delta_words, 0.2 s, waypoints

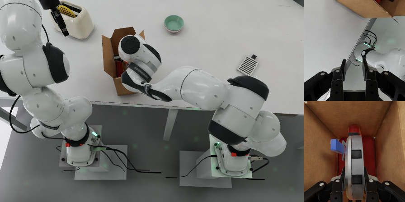R -113 978 666, -14 89 43, 99 9 12, 31. L -381 822 704, 25 86 -45, 45 -51 -73, 34. Camera 1129, 1 91 41, 100 -1 0

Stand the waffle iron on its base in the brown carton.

R right 1 down 1 tipaway 0 open 15 L right 0 open 1
